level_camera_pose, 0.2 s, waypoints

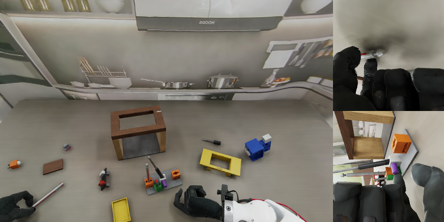R 74 660 282, -26 65 71, 94 33 4, 19, tips -17 -135 176, -17 -166 176, -15 -132 119, 0 -126 108, 13 -127 98. L -444 678 244, 63 64 43, -73 30 62, 15, tips -5 143 186, -7 167 180, -9 142 118, 2 139 106, 16 129 87. Camera 694, 1 69 72, 100 -1 0
R519665320474565571594533504019t500500500i500500500m500500500r500500500l500500500 L389670311563564543427530562015t500500500i500500500m500500500r500500500l500500500

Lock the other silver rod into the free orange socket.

L389671311563565542428530562017i500499499
